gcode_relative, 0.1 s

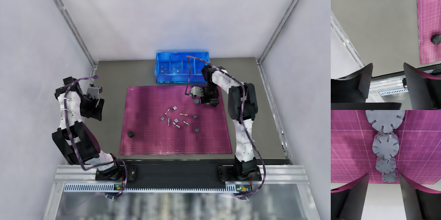R 417 -227 21, -2 0 -100, 100 1 -2, 61. L 258 418 146, 23 -8 -97, -26 -97 2, 62. Camera -156 14 957, 48 4 -88, 1 -100 -4

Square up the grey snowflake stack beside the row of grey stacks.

T1 G91 G1 X0.3 Y0.3 Z-1.0 A0.1 B-0.2 C0.1 S61.7
T2 G91 G1 X0.0 Y0.0 Z0.0 A0.0 B0.0 C0.0 S62.3
